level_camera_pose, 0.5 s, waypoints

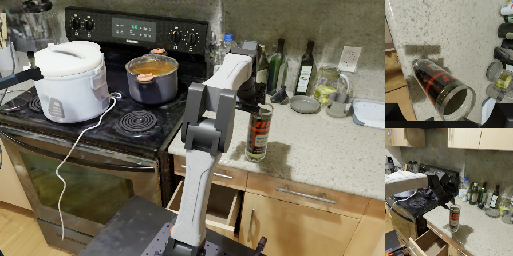R 216 513 832, 22 84 49, 34 -54 77, 43. Camera 1189, 0 58 82, 100 0 0
R554628458522584549534446577043

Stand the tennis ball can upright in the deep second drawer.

R554636458520587545536451579043
